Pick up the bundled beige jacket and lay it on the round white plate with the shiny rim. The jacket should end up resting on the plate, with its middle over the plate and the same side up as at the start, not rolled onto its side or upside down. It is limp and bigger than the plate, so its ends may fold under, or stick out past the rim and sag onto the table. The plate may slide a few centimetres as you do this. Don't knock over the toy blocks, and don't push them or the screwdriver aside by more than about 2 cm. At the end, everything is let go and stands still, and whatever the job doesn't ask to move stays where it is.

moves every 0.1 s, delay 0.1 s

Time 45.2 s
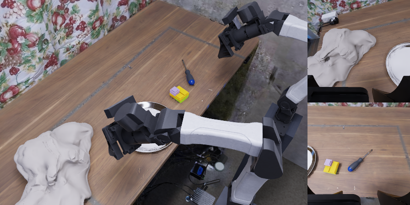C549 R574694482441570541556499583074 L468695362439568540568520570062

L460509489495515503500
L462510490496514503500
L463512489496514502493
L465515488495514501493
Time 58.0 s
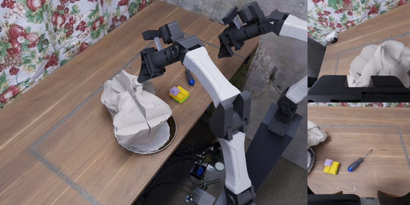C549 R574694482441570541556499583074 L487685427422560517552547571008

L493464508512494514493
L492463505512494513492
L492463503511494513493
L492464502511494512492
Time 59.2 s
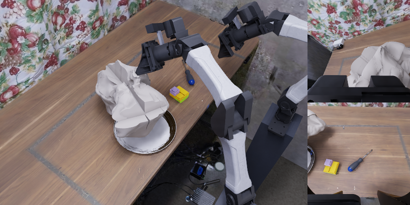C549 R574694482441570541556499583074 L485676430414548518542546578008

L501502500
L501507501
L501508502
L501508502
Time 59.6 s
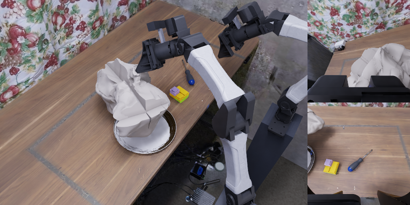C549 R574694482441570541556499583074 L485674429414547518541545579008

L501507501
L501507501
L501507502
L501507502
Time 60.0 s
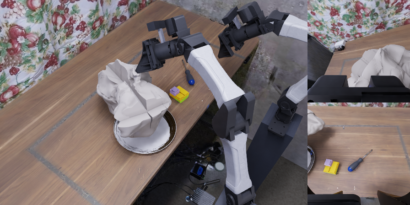C549 R574694482441570541556499583074 L485674429414547518541545579008

L500507501
L500507501
L500507501
L500507501
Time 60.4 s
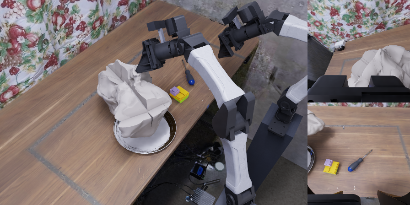C549 R574694482441570541556499583074 L485674429414547518541545579008

L500506501
L500507501
L500506501
L500506500
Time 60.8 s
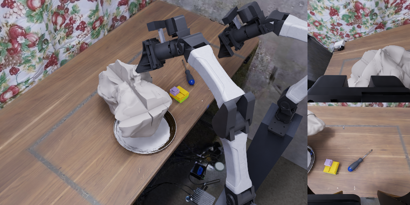C549 R574694482441570541556499583074 L485675430414547519542545579008

L500506500
L500505500
L500505500
L500505500
L500505500
L499504500
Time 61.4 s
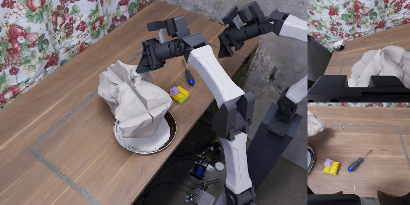C549 R574694482441570541556499583074 L485675430414548519542545578008

L499503500
hold
hold
hold
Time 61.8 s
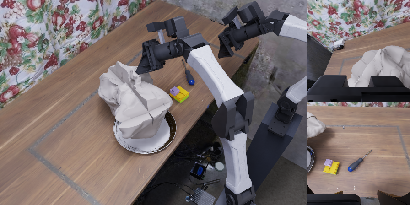C549 R574694482441570541556499583074 L485676430414548518543546578008

hold
L502508500499503498493
L504518499498506496493
L505529499499505496493
L505526499502504498492
L503507500507502501493
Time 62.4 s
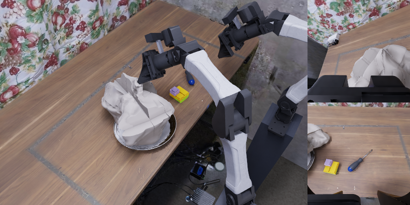C549 R574694482441570541556499583074 L487693429419557515549551571008

L502504501510502503493
L502507499510502503493
L507515491508502502493
L509521485505501500493
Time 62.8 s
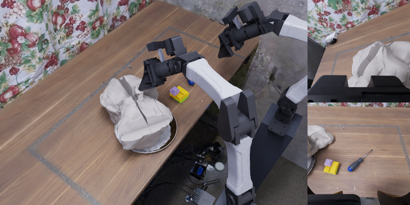C549 R574694482441570541556499583074 L487696428417552520547547575008

L512525479
L513527476499501496493
L513527476497501496493
L510525481496501495493
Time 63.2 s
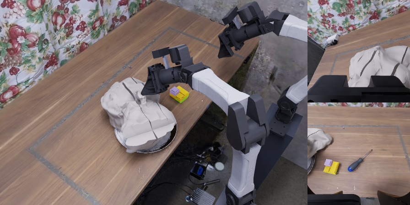C549 R574694482441570541556499583074 L490697423415547524546543578008

L510527481494501494493
L510528480493501493493
L511530478492501493493
L511531476490500492493
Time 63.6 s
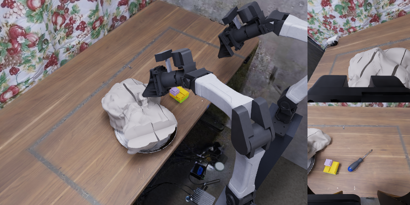C549 R574694482441570541556499583074 L491698422415545527546541579008

L511532474489500492493
L511533473488499491493
L512534471487499491493
L512534472487499491493
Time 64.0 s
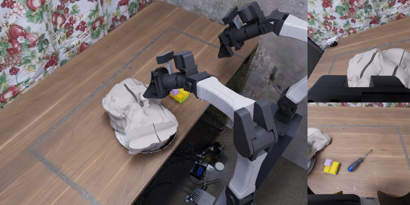C549 R574694482441570541556499583074 L491698422414543528546539580008

L511534472486500491493
L511533473486499490493
L510533475485499490493
L510533475485499490492
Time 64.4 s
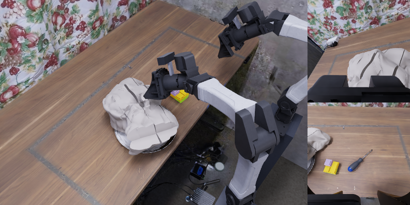C549 R574694482441570541556499583074 L492698421414542528546539580008

L510533475485499490493
L509530477486500491493
L509528478487500491493
L509527479487500491493
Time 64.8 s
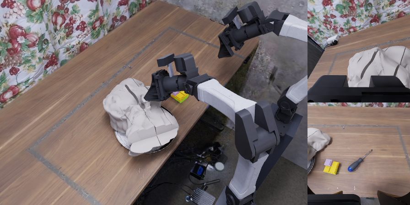C549 R574694482441570541556499583074 L492700419414544527546540580008

L509526481487500492493
L509523485489500492492
L508512495494502495492
L504501504499502499492
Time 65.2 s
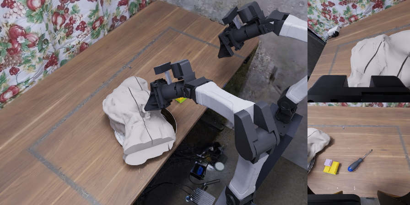C549 R574694482441570541556499583074 L492706412417552519545545577008

L504499506499503499492
L504499506499503499492
L503499506
L503499506
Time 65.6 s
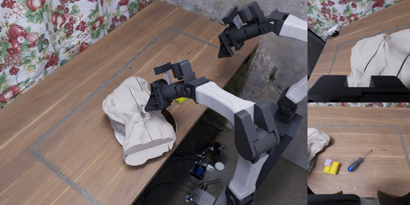C549 R574694482441570541556499583074 L493706412417552519546545576008

L501500505
L500500505
L500500505
L500500505
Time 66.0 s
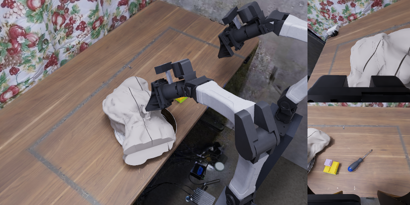C549 R574694482441570541556499583074 L494706412417553519546546576008

L499500504
L499500504
L500500504
L500500504
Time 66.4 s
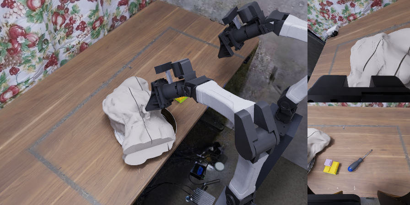C549 R574694482441570541556499583074 L493706412417553519547546575008

L500500503
L500500503
L500500503502501500527
L500500503502500500527
L500500503502500500524
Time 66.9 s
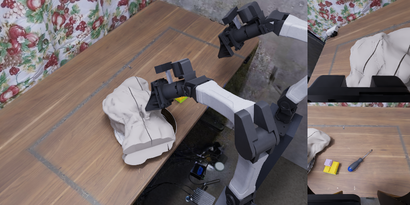C549 R574694482441570541556499583074 L493705412417552518547549574031

L501503504504500499500
L501503503504499499500
L501503503503499499500
L501503502503499499500
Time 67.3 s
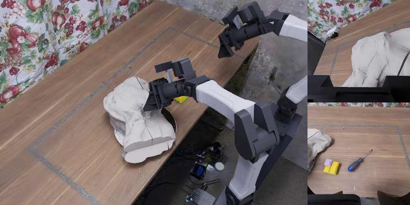C549 R574694482441570541556499583074 L493705413417553520548548573034

L504493501502499499500
L507484499501499498500
L514475497
L519467494501497499500
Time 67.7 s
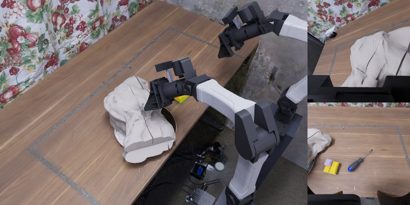C549 R574694482441570541556499583074 L496704414420556522552546572034

L523461486500495501500
L524454477500492503500
L514459474501491505500
L503462474503490507500
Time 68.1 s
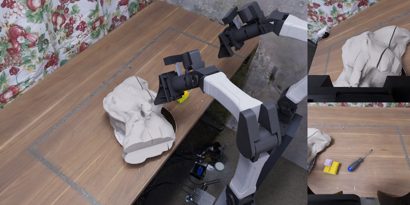C549 R574694482441570541556499583074 L506701417425561525559545567034

L493466474503489508500
L489468477503489509500
L488468478504489510500
L487467480505489510500
